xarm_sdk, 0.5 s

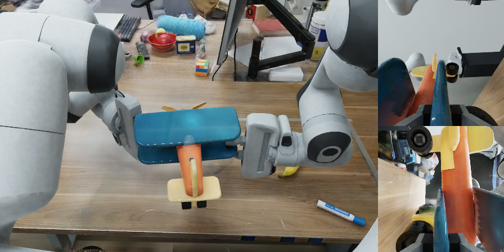R 429 -70 180, 3 100 -2, -3 2 100, 13. L 449 138 178, -74 -68 -1, 4 -3 -100, 15. Camera -151 19 736, 77 2 -64, 2 -100 0
right.set_servo_cartesian([428.8, -69.8, 180.4, 91.0, 1.8, 178.2])
right.set_gripper_position(141)
left.set_servo_cartesian([449.0, 138.2, 178.3, -90.7, 2.8, 132.5])
left.set_gripper_position(162)

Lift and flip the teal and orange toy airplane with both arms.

right.set_servo_cartesian([433.8, -66.7, 174.6, 90.3, -0.2, 177.7])
right.set_gripper_position(0)
left.set_servo_cartesian([446.5, 142.5, 176.2, -89.7, 0.1, 130.1])
left.set_gripper_position(0)
